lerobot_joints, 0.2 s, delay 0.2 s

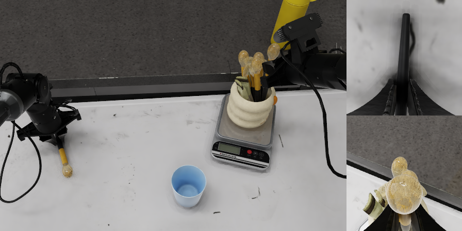R joints -1 99 -76 43 31 -57, 485 -229 227, 71 34 -61, 45 -89 3, 13. L joints -4 128 -96 -1 58 -32, 458 272 13, 7 3 -100, 40 -92 0, 12. Camera 8 -8 717, 59 -2 -81, -4 -100 0
{"right_j1.pos": -1.4, "right_j2.pos": 99.0, "right_j3.pos": -76.2, "right_j4.pos": 43.0, "right_j5.pos": 31.0, "right_j6.pos": -56.6, "right_grip.pos": 13, "left_j1.pos": -4.3, "left_j2.pos": 128.3, "left_j3.pos": -95.7, "left_j4.pos": -1.0, "left_j5.pos": 58.3, "left_j6.pos": -31.9, "left_grip.pos": 12}

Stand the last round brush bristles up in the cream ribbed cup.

{"right_j1.pos": -1.0, "right_j2.pos": 101.4, "right_j3.pos": -73.3, "right_j4.pos": 49.1, "right_j5.pos": 29.6, "right_j6.pos": -62.9, "right_grip.pos": 9, "left_j1.pos": -5.6, "left_j2.pos": 124.8, "left_j3.pos": -97.0, "left_j4.pos": -5.8, "left_j5.pos": 64.6, "left_j6.pos": -35.6, "left_grip.pos": 0}
